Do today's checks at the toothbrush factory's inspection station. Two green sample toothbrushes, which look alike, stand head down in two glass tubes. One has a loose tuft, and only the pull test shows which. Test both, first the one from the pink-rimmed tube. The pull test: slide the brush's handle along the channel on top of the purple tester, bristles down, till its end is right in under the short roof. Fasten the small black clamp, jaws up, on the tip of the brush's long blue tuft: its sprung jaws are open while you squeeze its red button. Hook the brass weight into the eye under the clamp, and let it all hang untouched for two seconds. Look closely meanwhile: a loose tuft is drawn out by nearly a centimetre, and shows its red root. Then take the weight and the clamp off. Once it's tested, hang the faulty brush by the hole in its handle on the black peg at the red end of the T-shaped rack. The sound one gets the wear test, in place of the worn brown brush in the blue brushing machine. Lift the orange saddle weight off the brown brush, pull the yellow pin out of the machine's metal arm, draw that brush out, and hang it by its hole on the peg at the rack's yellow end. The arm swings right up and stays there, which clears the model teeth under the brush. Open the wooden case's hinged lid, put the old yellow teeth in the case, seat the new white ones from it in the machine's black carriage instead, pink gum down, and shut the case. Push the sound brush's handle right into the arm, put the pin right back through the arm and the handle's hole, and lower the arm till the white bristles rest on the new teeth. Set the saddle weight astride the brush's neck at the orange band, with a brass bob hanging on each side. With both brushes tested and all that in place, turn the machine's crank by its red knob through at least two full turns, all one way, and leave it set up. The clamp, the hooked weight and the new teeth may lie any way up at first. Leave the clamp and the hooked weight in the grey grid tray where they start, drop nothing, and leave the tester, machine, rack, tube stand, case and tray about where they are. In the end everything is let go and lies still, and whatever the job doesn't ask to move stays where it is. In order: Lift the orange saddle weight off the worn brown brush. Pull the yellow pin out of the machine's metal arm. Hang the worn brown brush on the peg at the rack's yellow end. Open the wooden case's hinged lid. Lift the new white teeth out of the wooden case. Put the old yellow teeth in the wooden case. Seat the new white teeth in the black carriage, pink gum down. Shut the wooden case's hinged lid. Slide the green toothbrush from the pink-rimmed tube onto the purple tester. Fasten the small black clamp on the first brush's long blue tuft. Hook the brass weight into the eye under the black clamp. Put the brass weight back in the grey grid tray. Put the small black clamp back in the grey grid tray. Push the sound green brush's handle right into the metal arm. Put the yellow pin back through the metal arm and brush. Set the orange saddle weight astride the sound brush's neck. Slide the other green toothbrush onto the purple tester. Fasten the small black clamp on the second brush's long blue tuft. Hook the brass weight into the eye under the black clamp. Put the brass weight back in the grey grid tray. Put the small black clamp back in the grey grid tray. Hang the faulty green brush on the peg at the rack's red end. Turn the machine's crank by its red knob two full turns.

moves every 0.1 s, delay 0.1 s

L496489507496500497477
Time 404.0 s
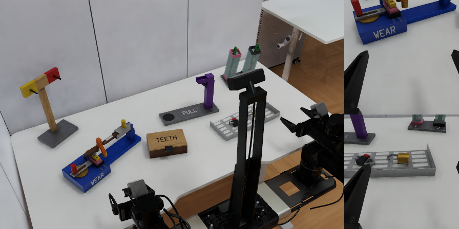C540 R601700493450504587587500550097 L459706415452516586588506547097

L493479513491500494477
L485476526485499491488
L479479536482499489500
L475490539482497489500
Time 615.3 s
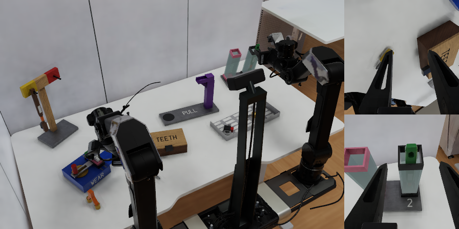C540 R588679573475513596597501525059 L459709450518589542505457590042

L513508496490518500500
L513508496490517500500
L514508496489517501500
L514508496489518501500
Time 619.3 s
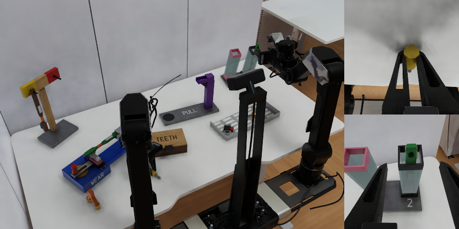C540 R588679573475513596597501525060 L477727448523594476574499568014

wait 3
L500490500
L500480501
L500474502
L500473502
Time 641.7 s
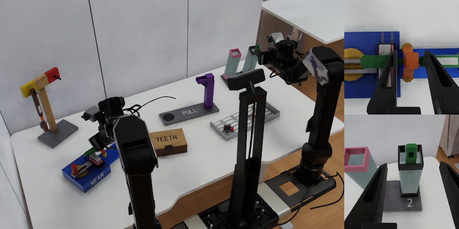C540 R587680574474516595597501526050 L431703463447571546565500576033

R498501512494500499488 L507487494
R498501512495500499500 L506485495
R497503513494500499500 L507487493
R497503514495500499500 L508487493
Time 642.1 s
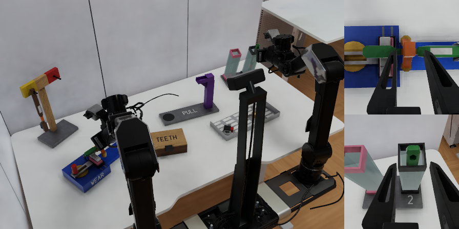C540 R586681578475524594597501526038 L433700461447571545565500576033

R498502509497500499500 L505490495
R499501507 L502494498
R499501507 L500497499
R499503508 L500498499
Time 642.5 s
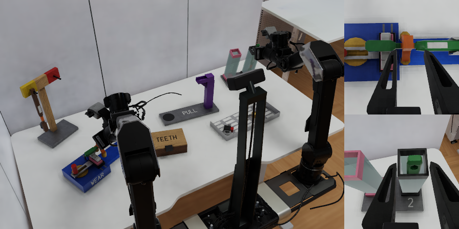C540 R585682582475528593597501526038 L435697459447571546565499576033

R499503508 L500498499
R499502508
R499501507
R500501504
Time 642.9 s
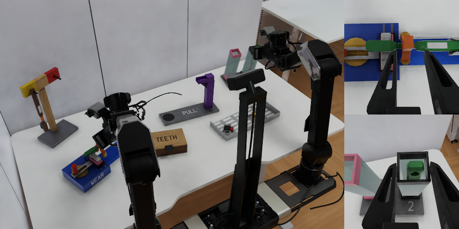C540 R584683585475528593597501526038 L435697459447571546565499576033

hold
R500499501499500500469
R500499501500500500469
R501499501500500500483
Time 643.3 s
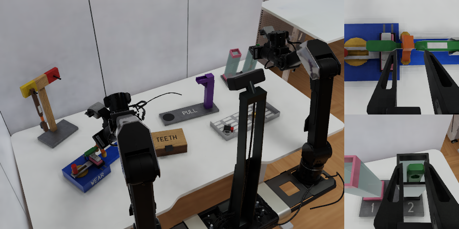C540 R584683585475529592597501526016 L435696459446571546565499576033

R501500500500500500493
R500499500500500500493
R500500500500500500492
hold
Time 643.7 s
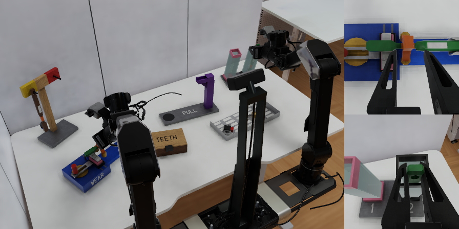C540 R584683585475529592597501526016 L435696459446571546565499576033

hold
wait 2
R501485496
R502470493
R503455491
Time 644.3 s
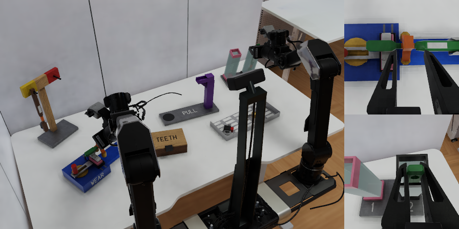C540 R585680584475531592597501526016 L435696459446571546565499576033

R503449490
R503448490
R503448490
R503448490
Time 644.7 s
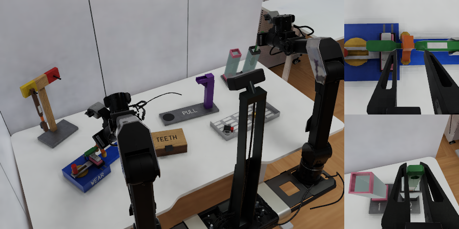C540 R586662580475531592597501526016 L435696459446571546565499576033

R503448490
R503453492
R503458493
R502475497
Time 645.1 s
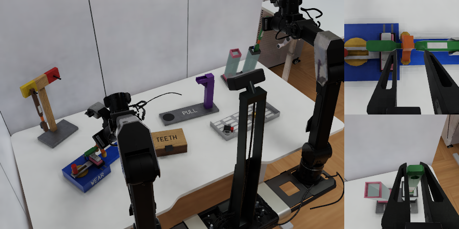C540 R587647577475530592597501526016 L435696459446571546565499576033

R500491500
hold
R500502501
hold
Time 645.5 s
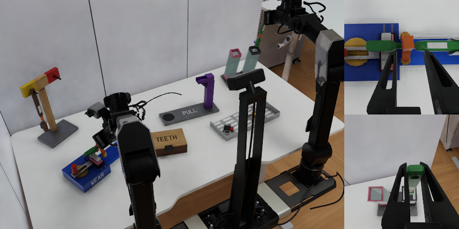C540 R587642576475528593597501526016 L435696459446571546565499576033

hold
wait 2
R499497500496499505490 L511496505504499495506
R497493500492498510490 L523492510507498491506
R496490499491499512490 L531489514508500489500
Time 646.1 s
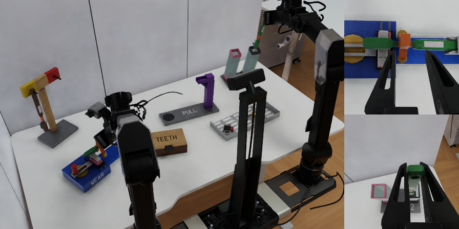C540 R586642576472532591596507527016 L437696460448571547562494578037

R495491497491499512490 L534489516508500488500
R496494497493499509490 L526491513506500491500
R494497496493499509490 L527491513506501491500
R489499494490499511490 L531491514508500488500
